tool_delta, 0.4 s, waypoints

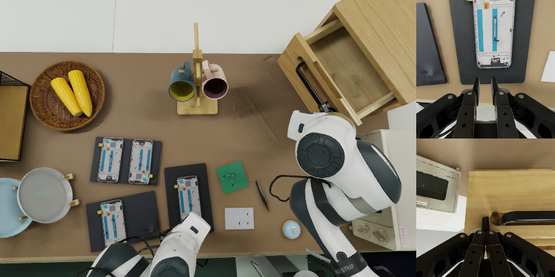R 381 595 150, 58 74 35, -50 -1 86, 0. L -50 775 -171, 1 100 3, 100 -1 10, 20. Camera 873, 3 99 16, 100 -3 0

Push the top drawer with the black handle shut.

R429499565501495499499 L495657513501497504501
